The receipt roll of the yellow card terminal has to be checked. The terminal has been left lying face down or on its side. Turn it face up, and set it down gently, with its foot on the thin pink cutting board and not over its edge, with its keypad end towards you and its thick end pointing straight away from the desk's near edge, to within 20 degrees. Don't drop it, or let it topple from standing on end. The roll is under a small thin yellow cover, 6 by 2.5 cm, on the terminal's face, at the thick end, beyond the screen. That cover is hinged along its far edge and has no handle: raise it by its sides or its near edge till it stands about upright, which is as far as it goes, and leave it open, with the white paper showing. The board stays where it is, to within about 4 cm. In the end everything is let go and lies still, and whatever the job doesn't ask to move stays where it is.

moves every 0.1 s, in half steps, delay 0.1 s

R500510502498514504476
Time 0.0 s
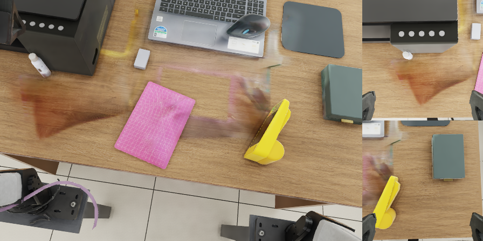C570 R601602308509587549599498484090 L425604333507588547599500486090

R498520504496526508476
R477550509489536513487
R459572515485540519500
R436602522476542525500
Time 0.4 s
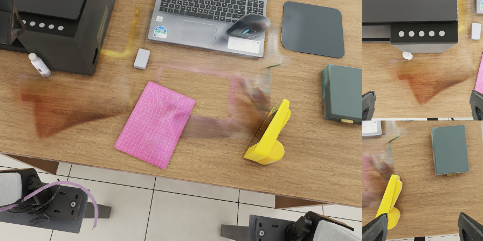C570 R598607308510590544597502475067 L425604333507588547599500486090

R426618527472544528500
R422628527466544526500
R420632525464542526500
R431616520467538520500
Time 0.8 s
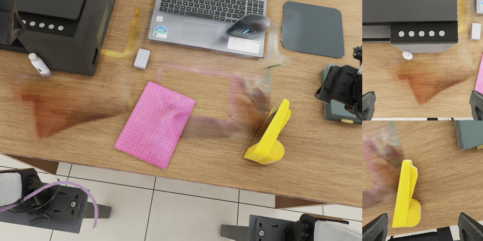C570 R585627310503597524591507460067 L425604333507588547599500486090

R439604512471532516500
R457572507479524511500
R468552504485518509500
R482526503492512505500
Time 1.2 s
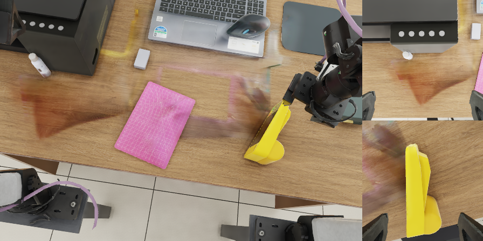C570 R577643312499600507585505448067 L425604333507588547599500486090

R488514499496508504500
R490508497496504504500
R492506496
R492506494
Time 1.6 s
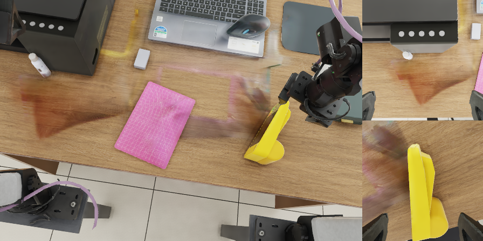C570 R576645313498600507583505444067 L425604333507588547599500486090

R492506494
R494506494
R496504494
R498504494
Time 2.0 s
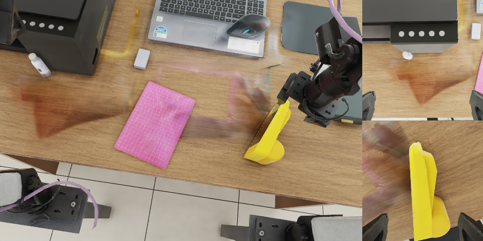C570 R575645313497600506583506444067 L425604333507588547599500486090

R498502496
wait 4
R499508512506500500500
R497516524512500501500
R494538526514500501500
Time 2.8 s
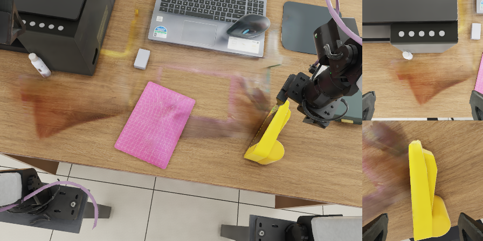C570 R575647312497600505583505444067 L425604333507588547599500486090

R492554528516500501500
R493568522512500503500
R495576520510500503500
R495572518506500500500
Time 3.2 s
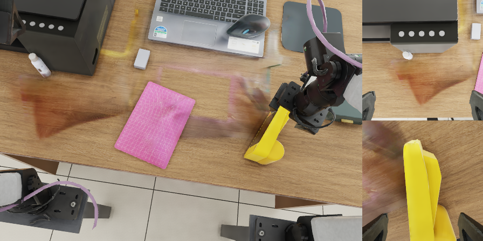C570 R574658312496600506583506444067 L425604333507588547599500486090

R495566514504500500500
R497546516
R499530514504500500500
R499512516
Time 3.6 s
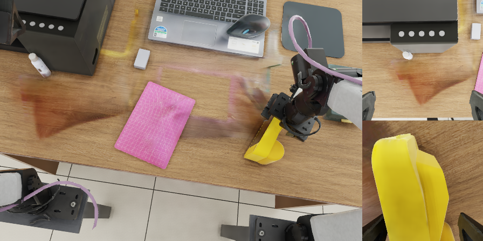C570 R573668311496600503583505444067 L425604333507588547599500486090

R499504514
R499498512
R499498510
R499498508
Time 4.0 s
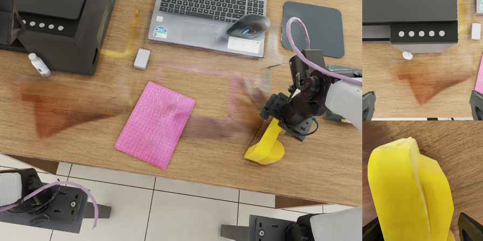C570 R573669311496600504583505444067 L425604333507588547599500486090

R499498508
R499498508
R500498506
R500498504
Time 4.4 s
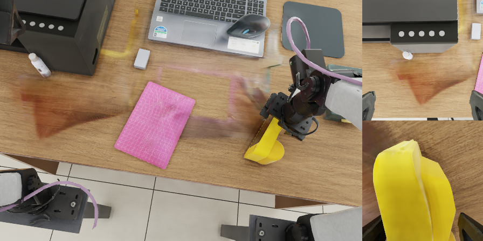C570 R573669312496600505583506444067 L425604333507588547599500486090

hold
hold
hold
R500498502502500500460
R500498502502500500460
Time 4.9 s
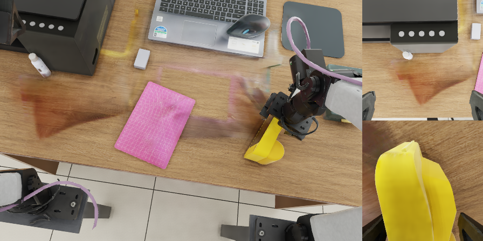C570 R573669312496600505583506444057 L425604333507588547599500486090

R500498502502500500460
R500498502502500500463
R500498500502500500463
R500498502502500500463
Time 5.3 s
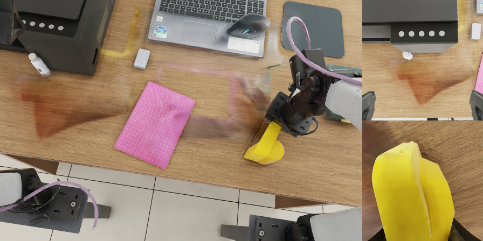C570 R573669312496600505583506444038 L425604333507588547599500486090

R499490488496500500490 L514496507510514505500
R498482476490498501490 L525494514518528507500
R485460479491492509490 L558500502527548512500
R473436484493486516490 L583500489535564514500
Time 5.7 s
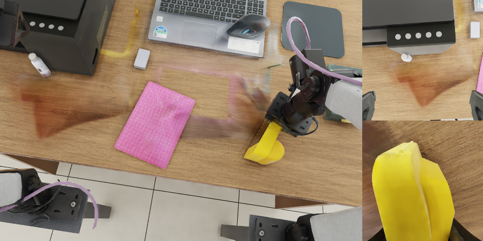C570 R573668311496600503583505444038 L427606334509587549597504476090

R442422494496470534490 L614506471543582515500
R415414507501458548490 L628508466547592515500
R386428501500444566490 L638514465549598517500
R365444487495436578490 L642512467549602515500
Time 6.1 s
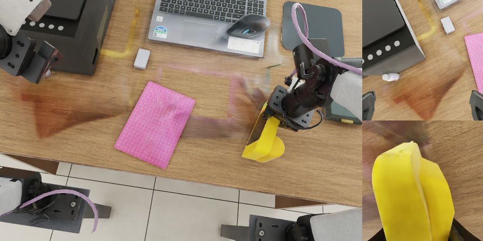C570 R566660313482598503588517455038 L444611327524580555580516442090

R359456481493434586490 L644512467551602515500
R357460479490436590490 L644512465551602513500
R377454486495448584490 L647512459551604511500
R392448493499458576490 L645512457551604511500
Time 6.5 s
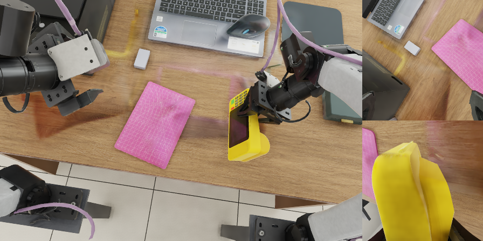C570 R547658313451586489586547481038 L467617319546574549535536413090

R418450493498472560490 L645514455551606511500
R440454492497482548490 L645520451549606511500
R461460490494490534490 L641526449547606511500
R473464490492494526490 L638530445545608511500
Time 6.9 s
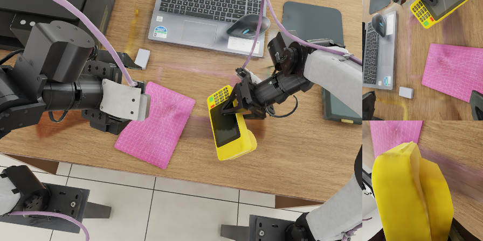C570 R537656313435574482576565495038 L489624310562571533482554417090

R479466491491498519490 L636530444541606511500
R481468491491500517490 L634530444539604510500
R483470489489500517490 L627512452534592504500
R483470489489500517490 L619500459528580498500
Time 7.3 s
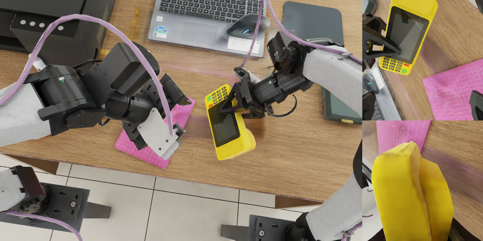C570 R536655313433572481574568497038 L509635301564576509438558448090

R485474489491500515490 L590490472520558495500
R489480491491502511490 L567486478512542495500
R493488492494502508490 L537484484506526494500
R496492496 L521482487502516494500
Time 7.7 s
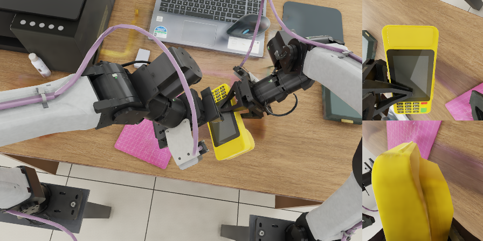C570 R534652312429567479569572495038 L523637297564577498425561475090

L511486489498510494500
L509486491496508496500
L509486491496506496500
L509486491496504496500
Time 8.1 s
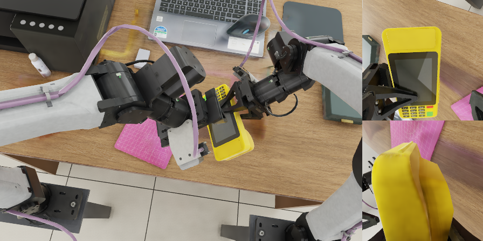C570 R534651312428566478568573494038 L523637297564577498425562478090

L506490492496504496500
L504494492
L502498496
hold
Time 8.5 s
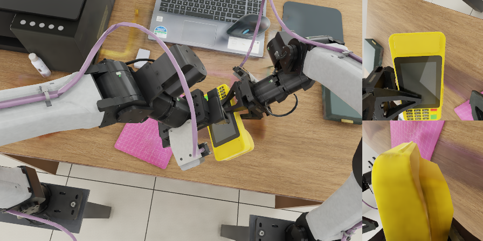C570 R534651312428566478568573494038 L524635296565575495426563478090

hold
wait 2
L508500504500498498500
L516500507500496496500
L528508508500494496500
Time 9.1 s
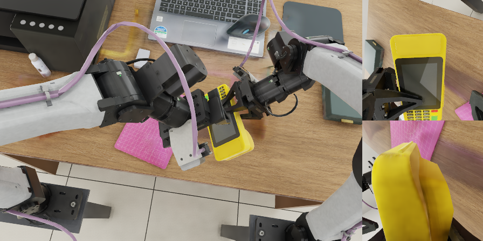C570 R534651312428566478568573494038 L524635296566575495426563478090

L536516506498494494500
L540522506498494496500
L538526506498492496500
L530520506498492498500
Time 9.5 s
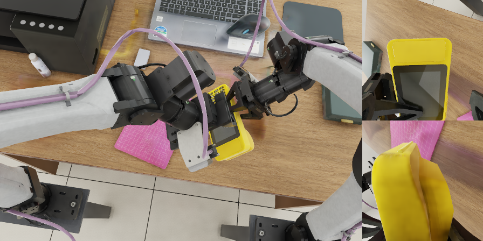C570 R534651312428566478568573494038 L529640295565575493425562476090

L522512507500494496500
L513502511502494496500
L509498513504494496500
L507498510504494498500
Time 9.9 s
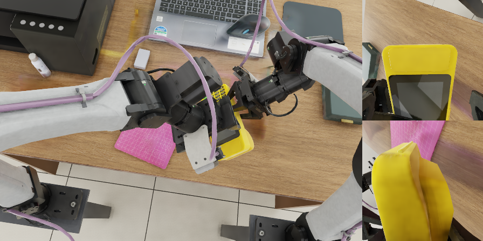C570 R534651312428566478568573494038 L531642295566575492426562475090

L505498510502494498500
L503500510502494498500
L503498510502494498500
L503500508504494500500
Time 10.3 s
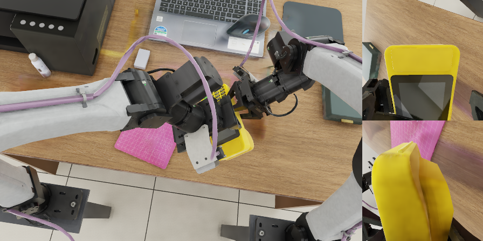C570 R534651312428566478568573494038 L532642295566574493427563475090

L502502506
L500502504
hold
hold
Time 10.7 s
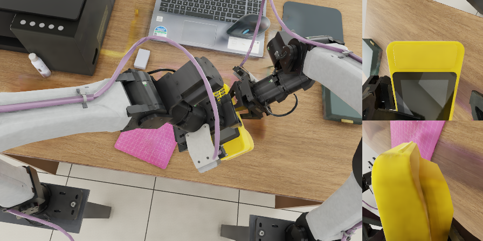C570 R534651312428566478568573494038 L532642296566575496427563474090

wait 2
L506500500500500498500
L512500503500500496500
L520510503
L526516502
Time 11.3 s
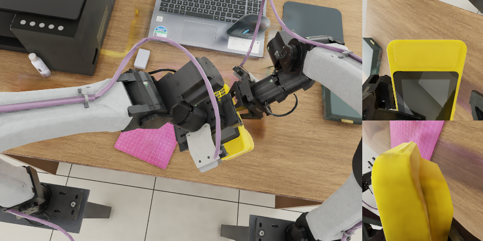C570 R534651312428566478569573494038 L533642297567574496427564474090

L530526498
L530530496
L524524496500502498500
L516518497
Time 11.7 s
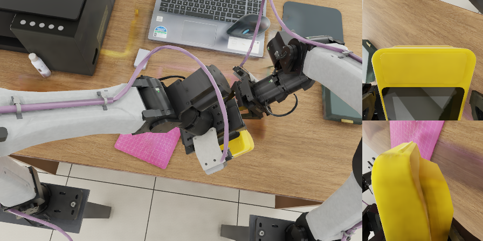C570 R534651312428566478569573494038 L537647296566575495427563474090

L508510501
L506502500
hold
hold
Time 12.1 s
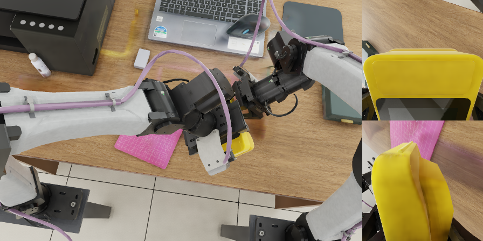C570 R534651312428566478569573494038 L538649296567574495427564474090

hold
L500502498500500500460
L500502498500500500460
L502498500500500498460
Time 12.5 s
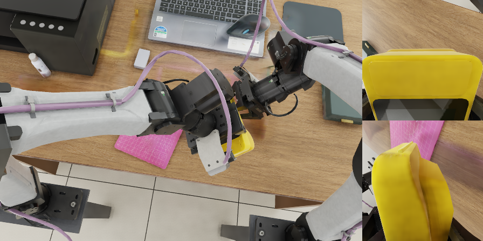C570 R534651312428566478569572494038 L538649296566575495427563474076

L500498500500500498460
L500498500500500498460
hold
L500498500
L500498500
L500498500
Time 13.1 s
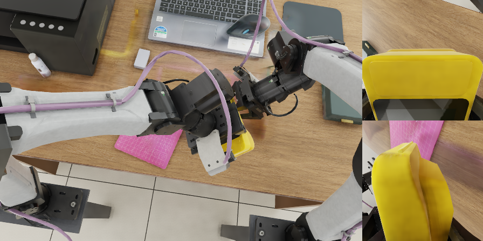C570 R534651312428566478569572494038 L538649296567574495427563474076

hold
hold
hold
R498500500500500502516
